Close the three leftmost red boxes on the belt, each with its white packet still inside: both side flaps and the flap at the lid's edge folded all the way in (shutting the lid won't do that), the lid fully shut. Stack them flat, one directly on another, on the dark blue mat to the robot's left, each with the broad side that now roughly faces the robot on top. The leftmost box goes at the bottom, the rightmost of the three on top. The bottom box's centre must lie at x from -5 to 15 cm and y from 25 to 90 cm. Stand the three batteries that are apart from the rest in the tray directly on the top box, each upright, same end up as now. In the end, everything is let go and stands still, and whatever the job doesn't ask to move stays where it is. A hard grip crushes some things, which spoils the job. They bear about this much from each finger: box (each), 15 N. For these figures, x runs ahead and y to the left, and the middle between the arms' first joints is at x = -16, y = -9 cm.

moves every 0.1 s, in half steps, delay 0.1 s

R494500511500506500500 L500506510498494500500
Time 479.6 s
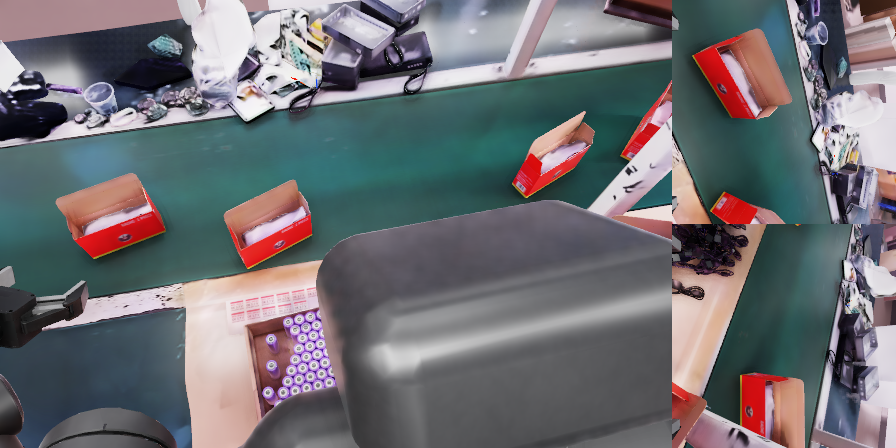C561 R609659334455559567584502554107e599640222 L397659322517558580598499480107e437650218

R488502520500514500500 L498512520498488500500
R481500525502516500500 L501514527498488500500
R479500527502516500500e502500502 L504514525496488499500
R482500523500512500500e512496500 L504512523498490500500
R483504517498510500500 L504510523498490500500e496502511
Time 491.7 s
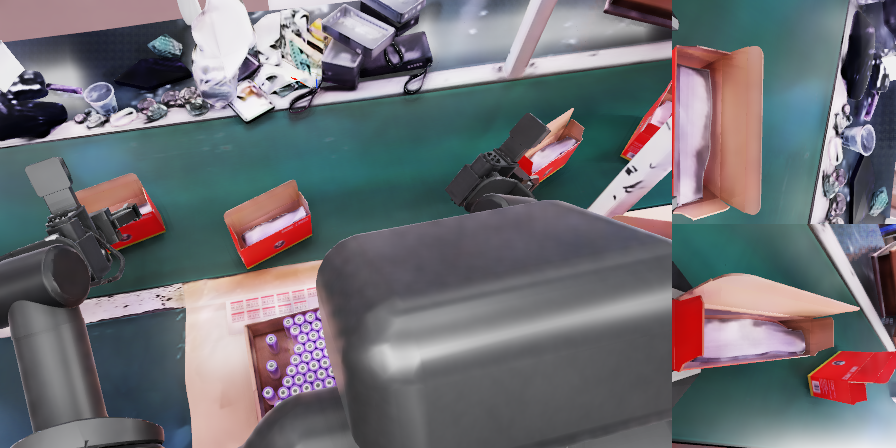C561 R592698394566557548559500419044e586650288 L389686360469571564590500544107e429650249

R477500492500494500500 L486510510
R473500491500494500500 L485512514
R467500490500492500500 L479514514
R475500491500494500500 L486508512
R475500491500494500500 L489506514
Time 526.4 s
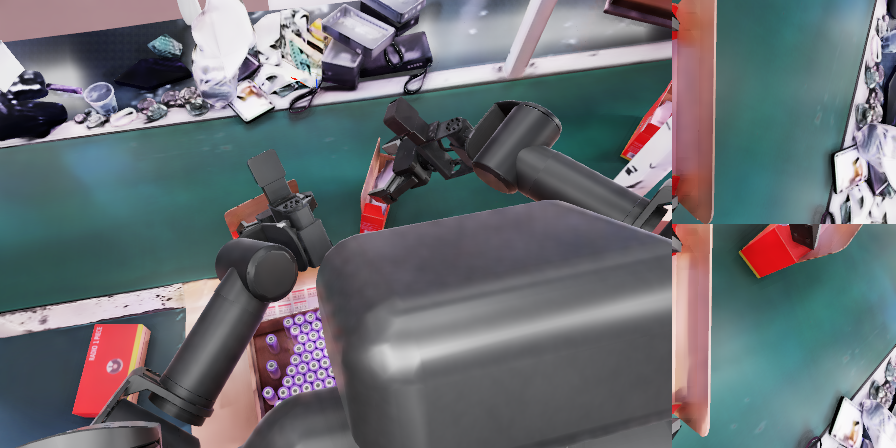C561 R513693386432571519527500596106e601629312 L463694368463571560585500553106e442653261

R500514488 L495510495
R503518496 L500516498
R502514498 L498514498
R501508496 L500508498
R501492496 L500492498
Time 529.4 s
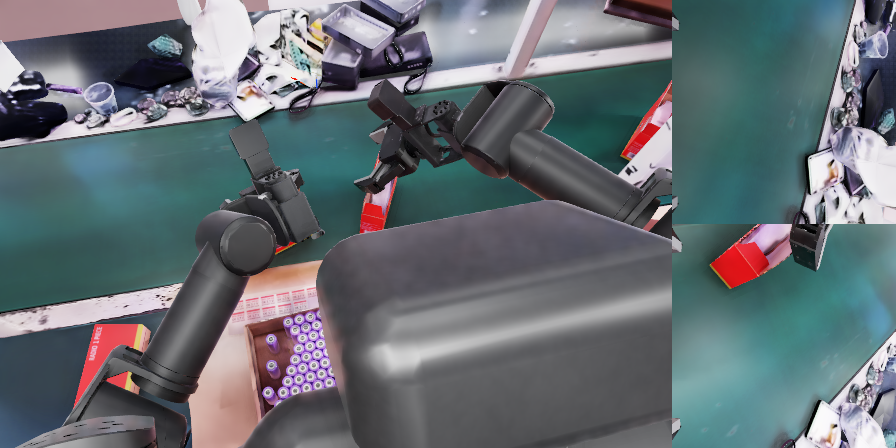C561 R508683387432571519528500596106e600628313 L460682372463571560585500552106e439650266

R524502492 L512502478
R524500492 L512502478
R524502490 L512502478
R526504491 L510504477
R526506491 L510506477
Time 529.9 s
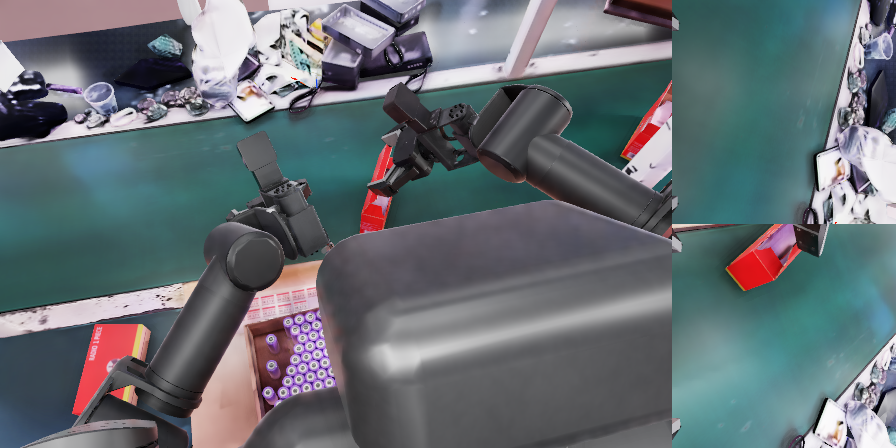C561 R514683385432571519527500596106e604628311 L463683367463571560585500552106e440652262

R526506492 L512506478e512510478
R518512493 L509512483e514510480
R511520496 L508520489
R507524497 L503522494
R505524497 L503522496
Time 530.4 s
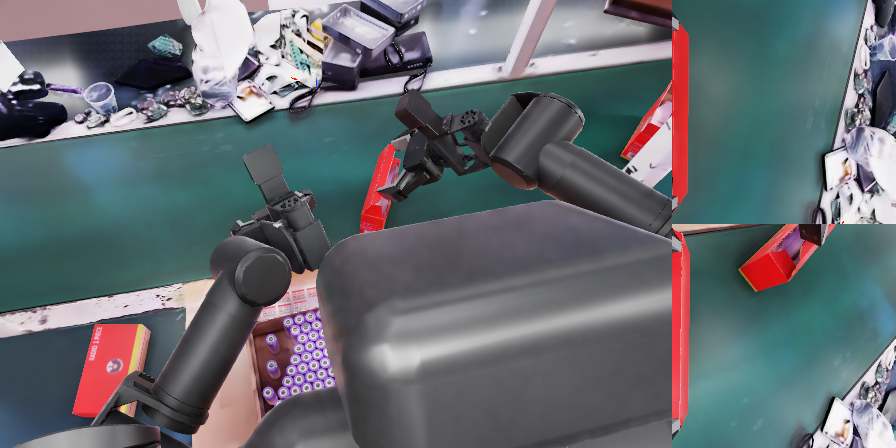C561 R517685384432570520528500596106e607628309 L465685363463570561585500552106e441653259

R501524494 L500522498
R501524496e492516490 L500522500
R501526496e490516490 L500522498
R499522496 L502522498
R501514496 L502516498
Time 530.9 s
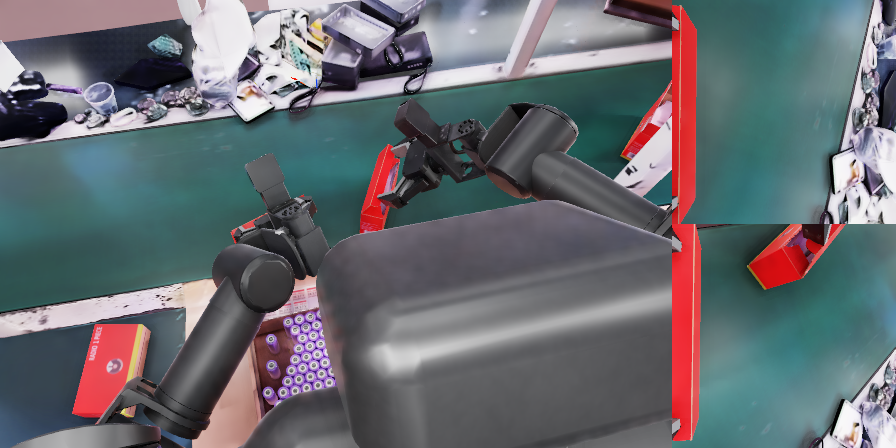C561 R518691384432571519528500596106e606630308 L465691363463570560585500552106e442653258

R503496496 L503496494
R507480495 L505478493
R509480497 L505478495
R513480498 L505480493
R515478495 L506478487
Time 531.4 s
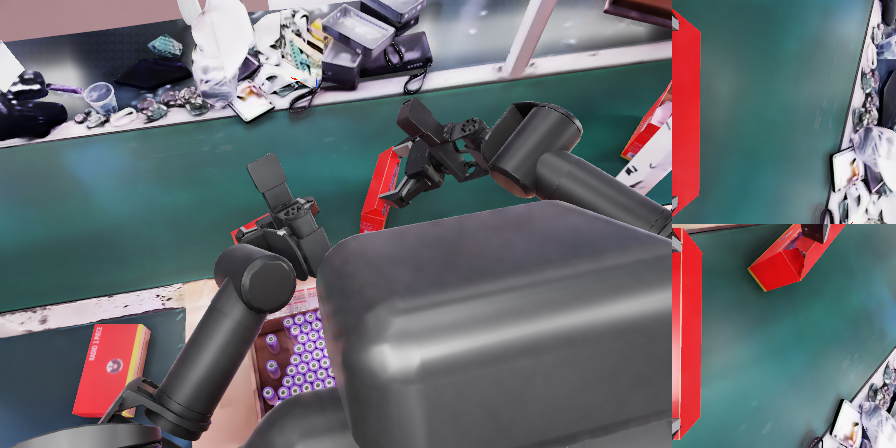C561 R519688383432571519527500596106e607629307 L466687362463571560585500553106e442654257

R519476497 L509476485
R515482497 L506482489
R509492497 L501492494
R505500497
R505502497
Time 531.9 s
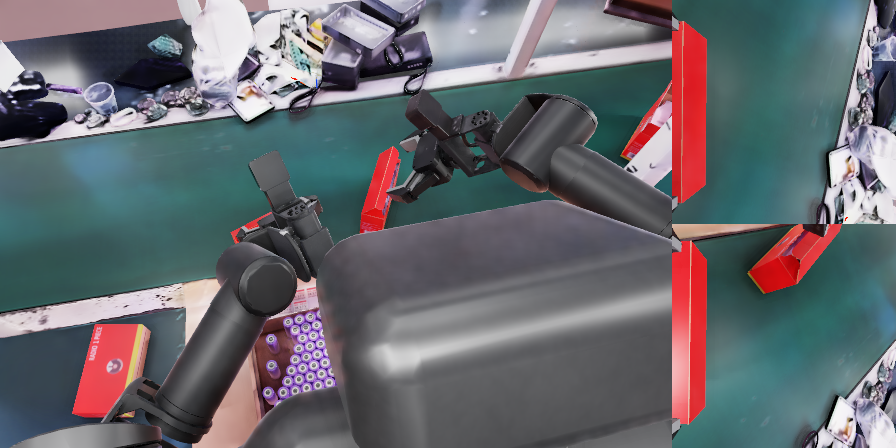C561 R521684383432571519527500596106e610628307 L467684360463571560585500552106e442654257

R504502499
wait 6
R489500502 L494502509
R477500506 L489502518
R474498508 L488502520
R474500508 L488502522
